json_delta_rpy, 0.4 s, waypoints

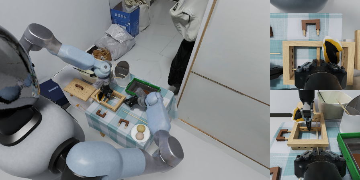R 506 32 26, 1 76 -65, 100 -1 0, 5. L 473 144 25, 0 1 -100, 1 100 1, 10. Camera -26 -387 1001, 53 33 -78, 52 -86 0

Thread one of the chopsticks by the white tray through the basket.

{"right": {"position": {"x": 0.2, "y": -0.7, "z": 0.2}, "grip": 0.18}, "left": {"grip": 0.00}}
